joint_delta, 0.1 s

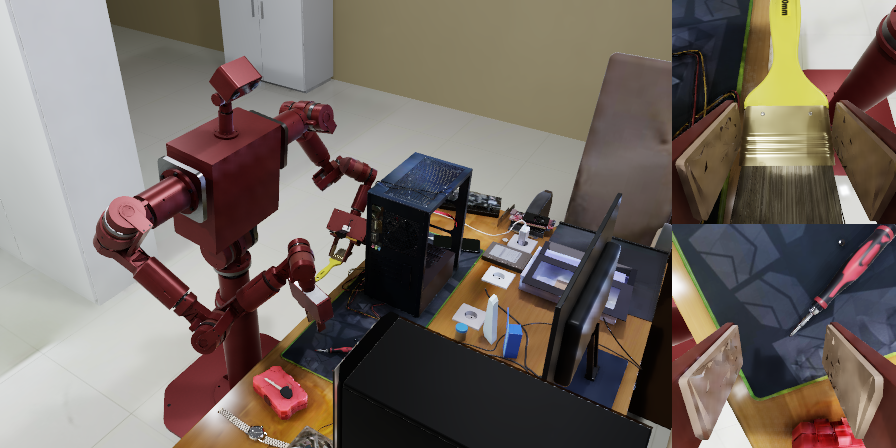R joints 148 -98 -118 -82 29 122 -27, 385 -81 105, 5 16 -99, 94 -35 0, 40. L joints 75 60 -59 -123 -64 79 42, 256 230 88, 1 -71 -71, -100 -1 0, 45. Base. Camera 1117 -1091 1292, -45 69 -56, 83 55 0

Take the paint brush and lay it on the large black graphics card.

R495488509515462485563499 L537425412534400494602455
